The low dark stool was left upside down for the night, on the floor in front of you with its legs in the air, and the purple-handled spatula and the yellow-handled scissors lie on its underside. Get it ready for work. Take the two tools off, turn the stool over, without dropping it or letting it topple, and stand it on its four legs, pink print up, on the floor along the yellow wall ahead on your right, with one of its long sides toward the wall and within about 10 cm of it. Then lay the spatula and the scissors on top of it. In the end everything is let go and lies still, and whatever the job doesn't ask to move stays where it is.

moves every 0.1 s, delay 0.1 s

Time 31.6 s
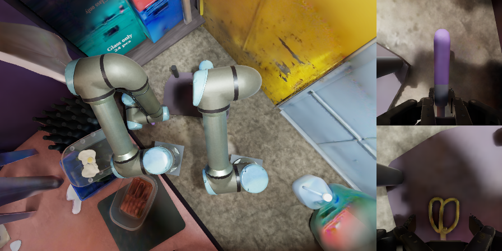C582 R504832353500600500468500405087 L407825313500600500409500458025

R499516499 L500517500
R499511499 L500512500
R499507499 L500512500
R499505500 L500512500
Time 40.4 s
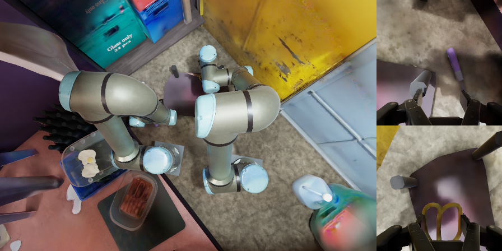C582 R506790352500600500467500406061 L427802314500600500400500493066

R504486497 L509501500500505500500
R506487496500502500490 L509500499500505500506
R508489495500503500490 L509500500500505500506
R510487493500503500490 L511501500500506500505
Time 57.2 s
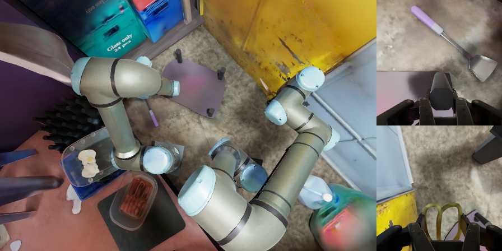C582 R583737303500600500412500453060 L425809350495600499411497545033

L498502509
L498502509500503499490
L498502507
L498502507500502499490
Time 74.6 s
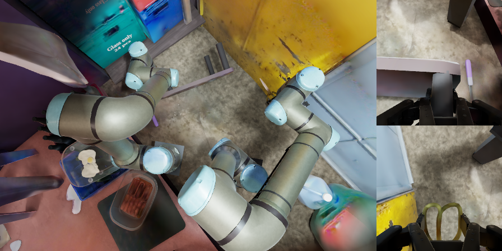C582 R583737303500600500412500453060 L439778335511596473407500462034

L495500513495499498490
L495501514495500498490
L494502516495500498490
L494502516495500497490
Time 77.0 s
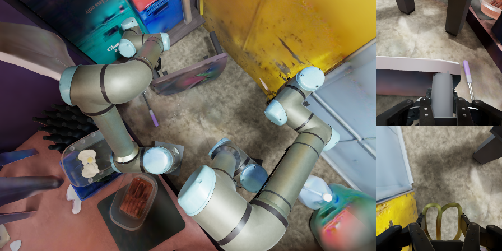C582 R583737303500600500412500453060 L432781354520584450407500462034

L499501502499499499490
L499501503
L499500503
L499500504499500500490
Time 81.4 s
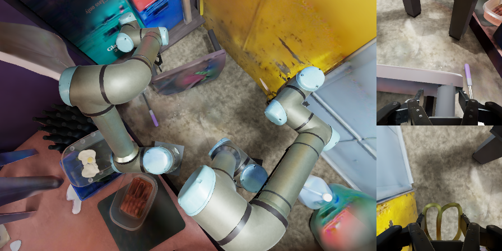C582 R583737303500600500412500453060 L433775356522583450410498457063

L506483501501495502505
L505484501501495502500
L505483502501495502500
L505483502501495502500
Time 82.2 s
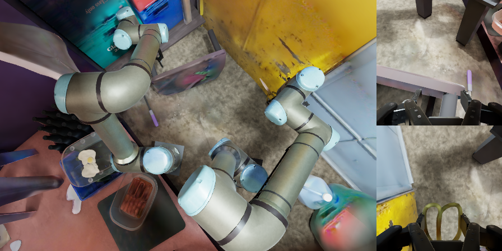C582 R583737303500600500412500453060 L437765357524585453416495446068

L513490504501488505500
L511492502501490504500
L512495503501490504500
L514499503502488505500
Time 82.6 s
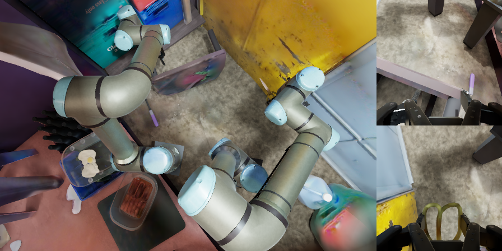C582 R583737303500600500412500453060 L441762358525587458424491436068

L515500504502487505500
L515500503502486506500
L515500504502486506500
L516500504502486506500
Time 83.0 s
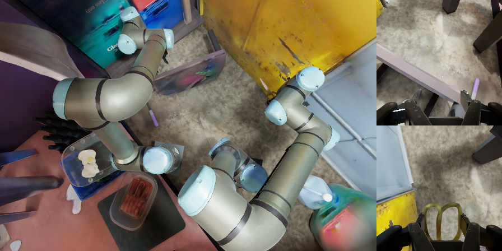C582 R583737303500600500412500453060 L446762359526590464435488425068

L515500504502487505500
L515500504502486505500
L515499504502486505500
L515500504502486506505
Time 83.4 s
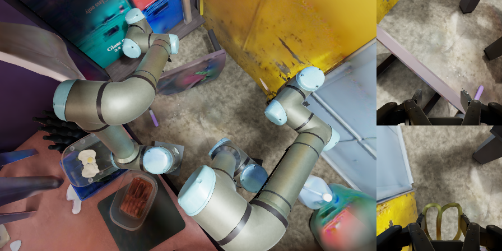C582 R583737303500600500412500453060 L451763360525592470451486414068

L515500504501487506505
L515500504501487506505
L515499504502487506500
L515500503502486506500
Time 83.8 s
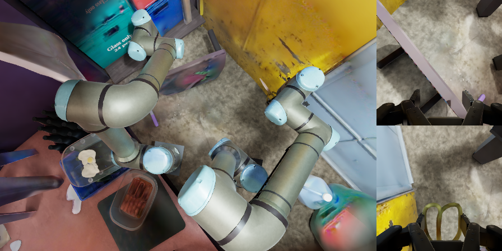C582 R583737303500600500412500453060 L457763362523594475467484407073

L514500503502486506500
L514500504502486505500
L515499504502486506500
L515500504502487506500
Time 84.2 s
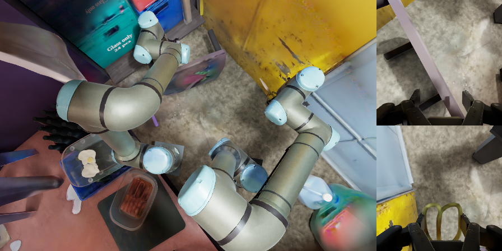C582 R583737303500600500412500453060 L461763363520596481482484403073

L514500503502487506500
L512500503502489505500
L511499503501489504500
L510500503501491503500
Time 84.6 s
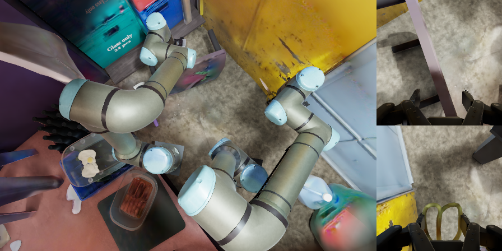C582 R583737303500600500412500453060 L467763364516598486501486401073

L509500503501491503500
L508500503501492504500
L507499503501492504500
L507499502501493503500
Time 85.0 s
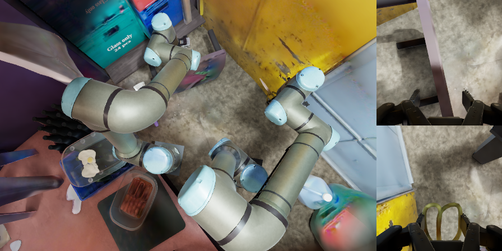C582 R583737303500600500412500453060 L470764365513598488512487402073

L507499502502494502500
L506499502501495502500
L504499502501496502500
L503499502500496502500
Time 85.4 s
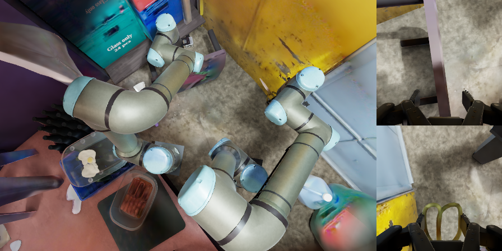C582 R583737303500600500412500453060 L473764365511599490519489403073

L503500501501497502500
L504500501501496501500
L504500501501497501500
L503499502500497501500
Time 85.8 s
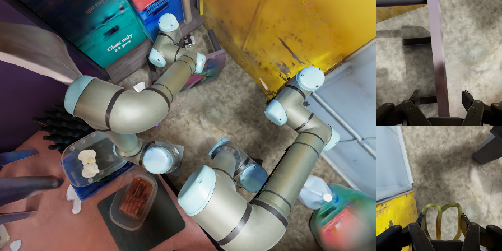C582 R583737303500600500412500453060 L474764366509599492524490404073

L503499501500498501500
L503499502500497501500
L503501501501497501500
L502500501501497502500
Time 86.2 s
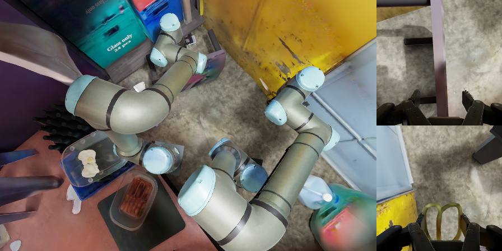C582 R583737303500600500412500453060 L475763366508599492528490404073

L502500501
L502499501500498501500
L503499502500497501500
L503500501500497501500
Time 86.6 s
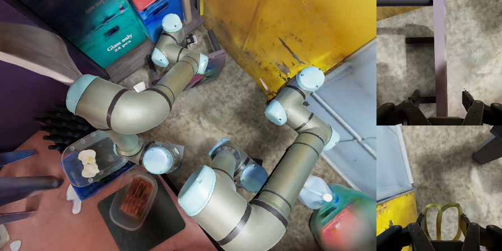C582 R583737303500600500412500453060 L476764366507599493530491405073

L503500501501497501500
L502500501
hold
hold
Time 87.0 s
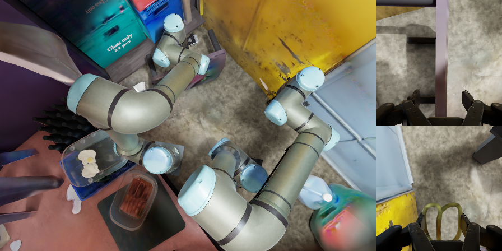C582 R583737303500600500412500453060 L477764366506600493533492406073

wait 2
L500505500
L501511499
L501517497
L501518497
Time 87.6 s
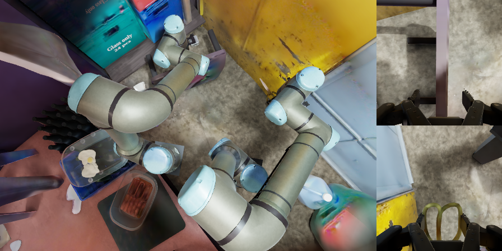C582 R583737303500600500412500453060 L477766366507600494533492406073

L500518497
L500518497
L500517496
L501517497499500501489
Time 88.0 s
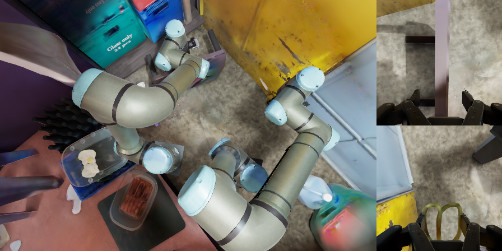C582 R583737303500600500412500453060 L478771366507600494533492406073

L501517498499500501489
L501518498499500501490
L501518499
L500514498
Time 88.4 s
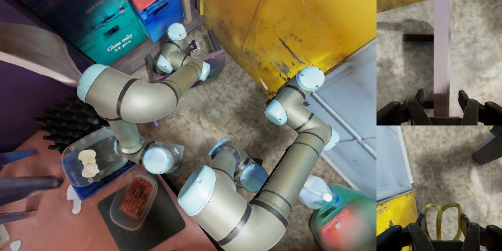C582 R583737303500600500412500453060 L478777365506600493533492406062

L500511499500500500482
L500509498500500500482
L500507499500500500460
L499504499500500500460
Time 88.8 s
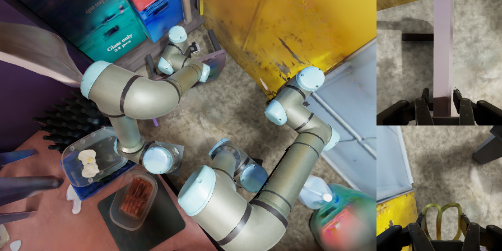C582 R583737303500600500412500453060 L478781365506600494533492406043

L499502499500500500460
L499502499500500500473
L499499497499500500473
L500500499500500500473
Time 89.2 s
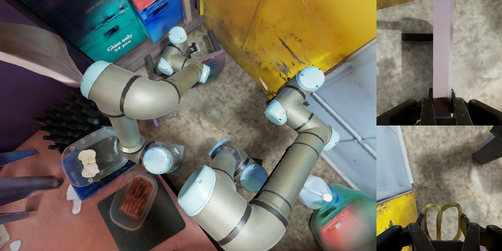C582 R583737303500600500412500453060 L478781364506600494533492406027

L500499498
hold
hold
hold
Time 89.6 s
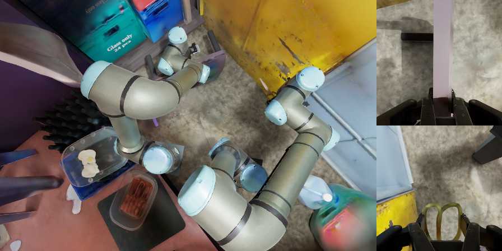C582 R583737303500600500412500453060 L478781364506600493533492406027

L500493501
L500487501
L500482500
L501485501
L502490500500495500490
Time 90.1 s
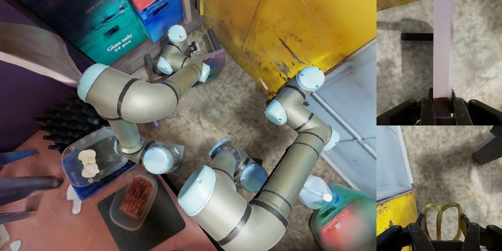C582 R583737303500600500412500453060 L478777364506600493533492406027

L504495500499490499490
L507495499498483499490
L509494498496480498490
L509491498496478497490
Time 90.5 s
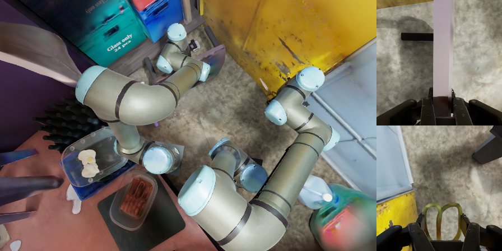C582 R583737303500600500412500453060 L479775363507600493543491410027

L510491498495479496490
L509490498495479495490
L509491498494479495490
L509490498494479494490
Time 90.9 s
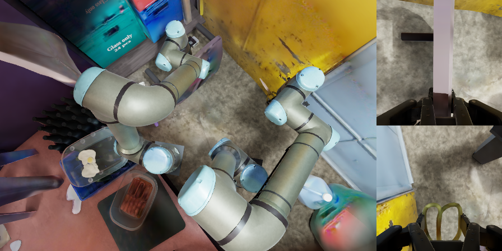C582 R583737303500600500412500453060 L483772362514598489567482428027

L510490498494479493490
L510490498495480492490
L509491499495480492490
L509493498495480491490
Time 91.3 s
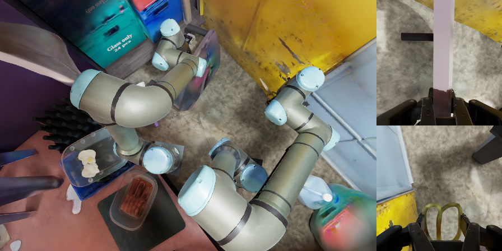C582 R583737303500600500412500453060 L486768362526596488581472449027

L509493498495480490490
L509494497496481489490
L509494498496481489490
L509496498497481488490
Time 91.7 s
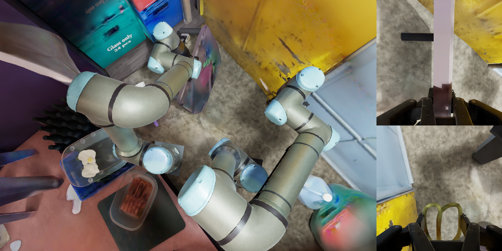C582 R583737303500600500412500453060 L489766361538592490587461469027

L509497499497481488490
L509500498498481487490
L509501499498482487490
L508503498499482486490
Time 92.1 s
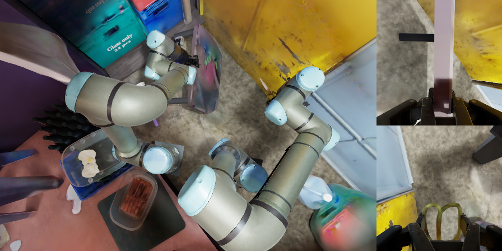C582 R583737303500600500412500453060 L492765361554584499584446494027

L508503499500482486490
L508505498501482486490
L509506499502482486490
L508509498502483487490
